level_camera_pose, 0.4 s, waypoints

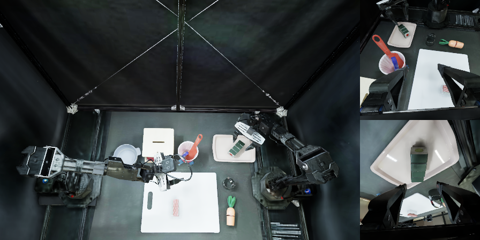R 329 1154 393, -18 96 -23, 77 -1 -64, 60. L 22 1029 232, 80 57 16, 20 0 -98, 60. Camera 1244, 2 91 42, 100 -2 0
R582789348482596477577499436060 L506757308580557516520500402060

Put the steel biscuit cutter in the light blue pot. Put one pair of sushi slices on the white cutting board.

R590790355475594477572502430060 L506757308580558516520500402060
